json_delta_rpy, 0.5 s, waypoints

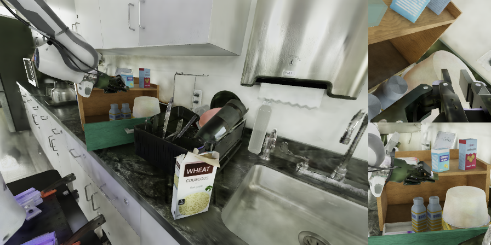R 514 244 243, 94 8 -32, 27 -76 59, 19. Camera 91 -488 352, 75 58 -32, 63 -77 9

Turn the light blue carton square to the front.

{"arm": {"position": {"x": 4.1, "y": 82.3, "z": 42.3}, "rotation": {"roll": 34.3, "pitch": 10.7, "yaw": 4.6}}}
